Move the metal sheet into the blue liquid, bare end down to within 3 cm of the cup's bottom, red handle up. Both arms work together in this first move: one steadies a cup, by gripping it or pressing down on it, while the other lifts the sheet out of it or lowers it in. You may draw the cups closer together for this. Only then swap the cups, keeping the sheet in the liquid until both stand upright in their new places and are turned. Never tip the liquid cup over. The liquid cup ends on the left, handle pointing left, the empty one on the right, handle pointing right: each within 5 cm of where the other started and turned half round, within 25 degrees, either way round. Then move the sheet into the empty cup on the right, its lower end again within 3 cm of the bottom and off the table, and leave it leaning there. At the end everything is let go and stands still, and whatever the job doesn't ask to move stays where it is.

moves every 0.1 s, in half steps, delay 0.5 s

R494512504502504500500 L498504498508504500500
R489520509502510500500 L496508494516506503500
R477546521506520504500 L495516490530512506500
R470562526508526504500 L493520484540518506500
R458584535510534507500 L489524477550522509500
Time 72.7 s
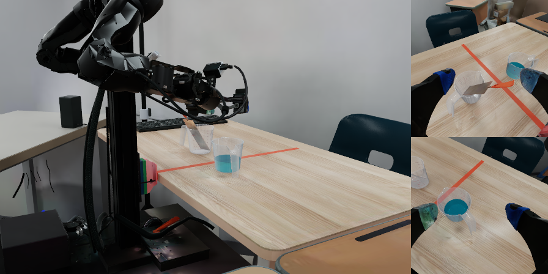C514 R516548521550541576586489450092e445513456 L480543583596524489489501401092e382512571

R455592539510540507500 L488526473560526510500
R455596543511538509500 L488526469560528510477
R465592540510536507500 L488526471560528510477
R484572531506526506500e517532549 L490522475550524509469
R494556528504516506500e530528528 L491518477538518506480
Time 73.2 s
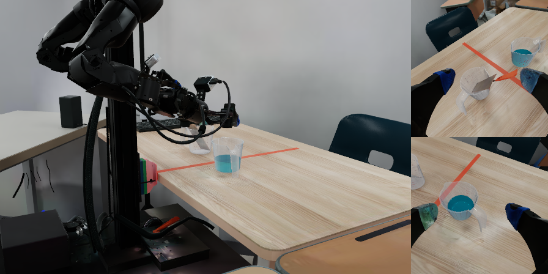C514 R510561526564539567574492434092e439517464 L478547581593533487476531408092e381511573

R511532517502510500500 L493512484528514506485
R511524511502508500500 L495510486518510505494
R513514511 L497506490514506503500
R516512507500504500500e530514496 L497506492512506501500
R512504503e525508490 L498502494506504500500
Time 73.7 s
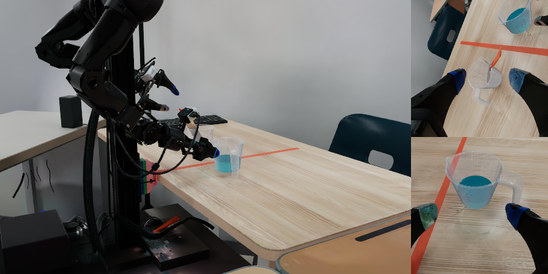C514 R502581536577538551555501416092e435524480 L476553576587547487455568442052e381509577

R504500504
R504500498
R504498498
R506498500
R506498498
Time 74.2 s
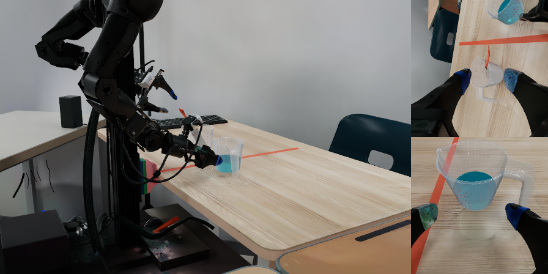C514 R505585538579539548551502414092e440528483 L475555574585551488450573453047e381508578

R504498500
hold
hold
hold
R512502505502502500500 L510504499
R521506509 L518508495
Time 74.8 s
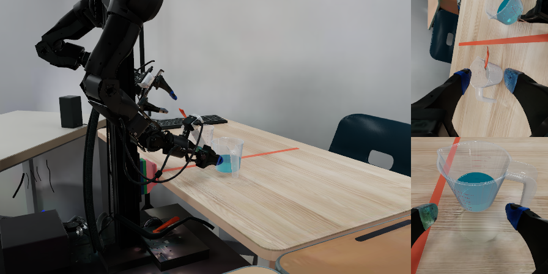C514 R505585538579539547551502414092e442529483 L475555574585551488450573453047e381509578

R537514516500510500500 L528512496500500498490
R543522523500516502500 L532518496500498498490
R543520525502518502500e546518541 L536520498500498498486
R539520518500520502500e548514537 L536520496500498500490
R523516515498512500500 L528516500500498500495
R513512511500510500500 L520510499
R502508504500506502484 L510506501500500500471
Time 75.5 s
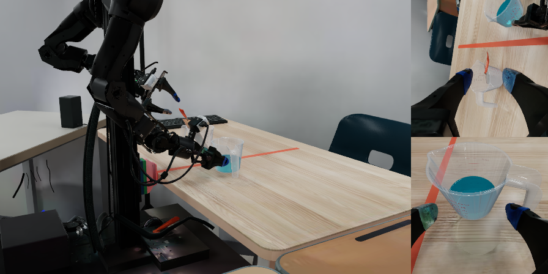C514 R512587541582538543546502411092e446531487 L479557572585551488449573455038e384512578

R500504500500502502484 L504504500500500500471
R500502498500500502491 L500502500500500500486
R498502498500500502495
R498502500500500502495
R498500500500500500495
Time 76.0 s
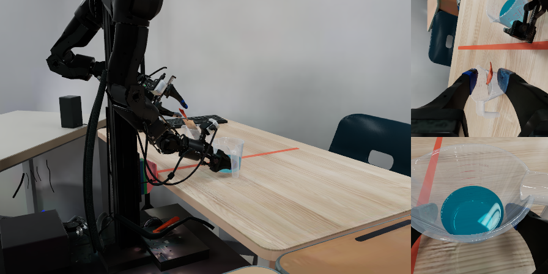C514 R518590544586538533535502406085e453533495 L485560572585551488450573455014e389518577

R500500500500500500505 L496492498
L492482496
L478460495496508494497
Re515502489 L466442500495516488497
Re517502489 L453440511495522484497
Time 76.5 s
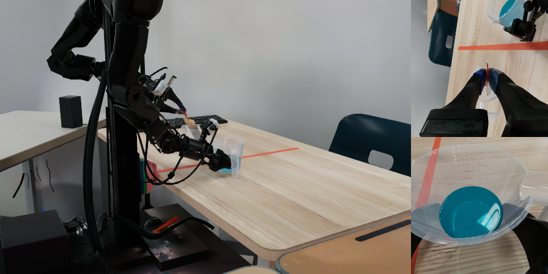C514 R518590544586538533535502406081e453533495 L485560572585551488450574455004e388517578

L453448515495524482497
L461466516499518488497
L467474514499516492497
L471478514497516492497
L477482517499512492497
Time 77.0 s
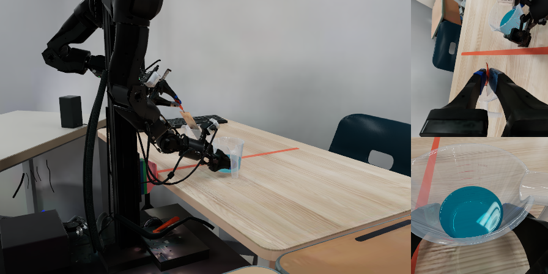C514 R518590544586538533535503406081e454533495 L479550571587543477452575455004e384511581

L481486513498508494497
Re514502493 L483486509498508494497
Re515502491 L490490507498506496497
L492492507500506498497
L492490507500506496497
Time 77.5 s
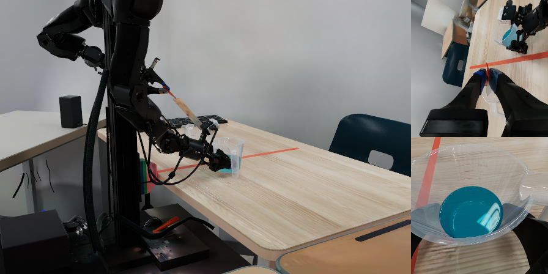C514 R518590544586538533535503406081e455533494 L472542574587532462454579460004e380499586

L489488509498506494497
L489490509498506496497
L494494508e497504492
L498496504e497506490
L502496502
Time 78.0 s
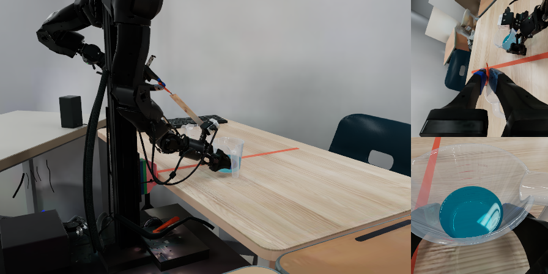C514 R518590544586538533535503406081e456533493 L469540575586528457454580461004e379496587

L502496502
L502496502
L502496502
L502496502
hold
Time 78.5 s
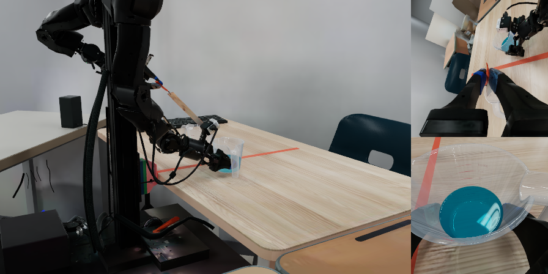C514 R518590544586538533535503406081e456533493 L467539575584527454453580461004e379496587

hold
hold
hold
R494498502500498500500 L500498496500506500497
R490494501498494500500 L502498492498510500497
R482492501500484500500 L505496486498520500497
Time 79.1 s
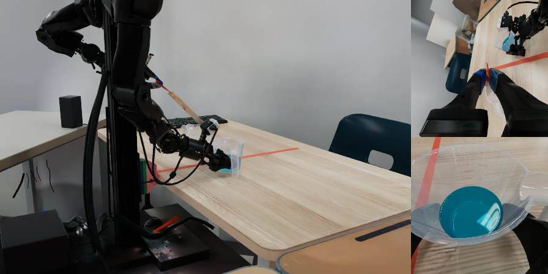C514 R518590544586538533535503406082e456533492 L467539576585527454454580462004e379496588

R472490498500476498500 L505496482496526502497
R468492498500472498500 L507498480496530504497
R468492500502470498500 L507498478496530504497
R468494500502470498500 L511498479498530502497
R470494500500472496500 L513498481496530502497
R476496502502478496500 L517496481496530502497
R482500503502484498500 L519496483498530502497
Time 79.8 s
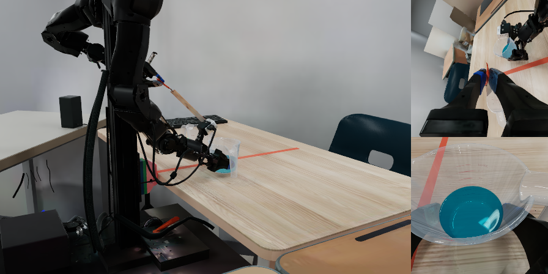C514 R513590543580540544547502412082e456532486 L468537573576525440448579468004e383497593

R490502501500492498500 L523496481498530502497
R494502502 L527496484496530502497
R496502504 L529494482496528500497
R496502502 L533494482496528500497
R496502502 L533496478496530500497
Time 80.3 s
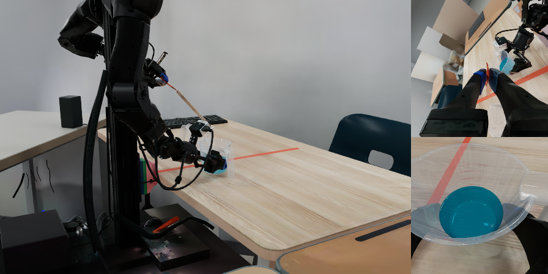C514 R508590542570539560564502423082e457531478 L471536567556524420439577481004e394502601

R496502502 L535496478496528500497
R496502502 L535498478496528502497e581510515
R496502502 L536502476498528502497e583500517
L523524477512526503497
L513540477522524501497
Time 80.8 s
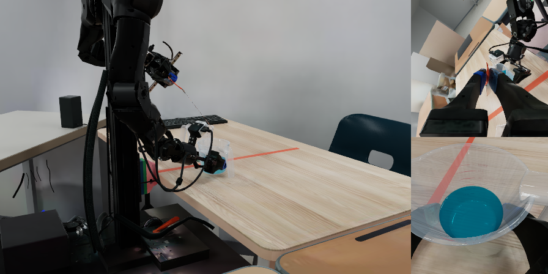C514 R507590542570538561565502424082e457531478 L478535562532522408435576495004e408512604

L503554476528522502497
L498564476532520500497e540488506
L494564476530518500497e536486508
L491562477530518500497
L499548478524514500497
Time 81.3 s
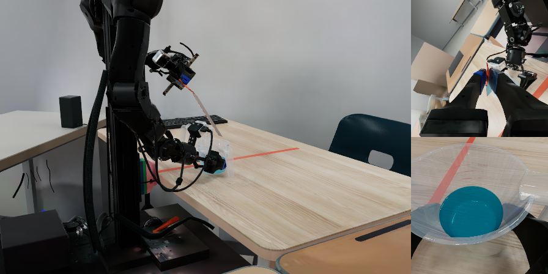C514 R507590542570538561565501424082e457531478 L485538557510528404435575515004e425514606

L505536478516508501497
L505526484510504501497
L503522490508504500497e518494499
L500512496506502502497e512492503
L500506500
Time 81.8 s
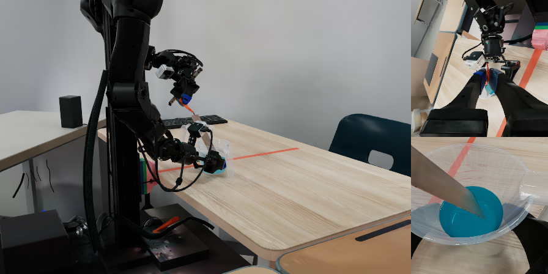C514 R507590542570538561565501424082e457531478 L484552551496551414440568543004e434513606

L500504502502500500540
L498504502500500500540
L498504502500500502537
L498504502502500502518
L499494514502500500506
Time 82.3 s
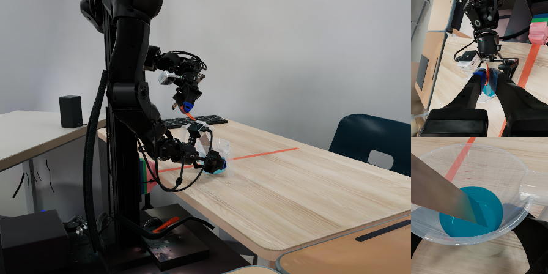C514 R507590542570538561565501424082e457531478 L486556549494556417442565548004e438514605

L499484524
L501486522
L503488522
L503486518
L503488518
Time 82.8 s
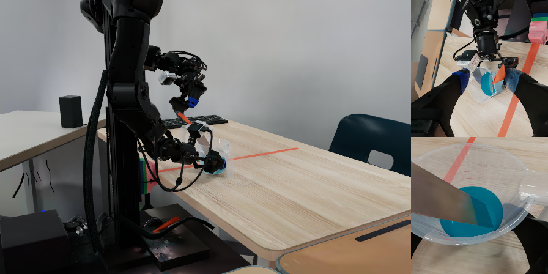C514 R507590542570538561565501424082e457531478 L486556549494556417442565549051e438513605

L503490518
L503490518
L503490518
L503490516
L503492512e501484510
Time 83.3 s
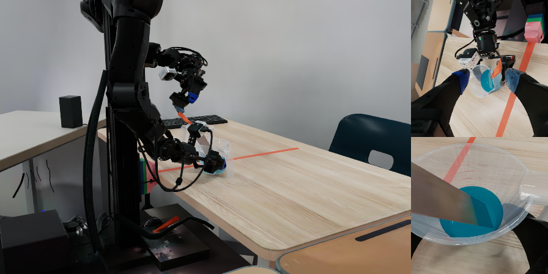C514 R507590542570538561565501424082e457531478 L486553553492556418442565549051e438511607

L503494508e501486508
L500502508
L500504506
L500504504
L500502504
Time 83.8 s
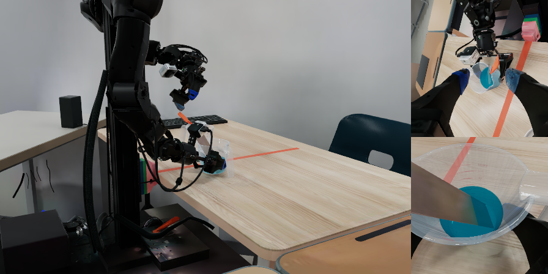C514 R507590542570538561565501424082e457531478 L486550556493555417442566548051e437509608

hold
hold
hold
hold
L500502502496492504507
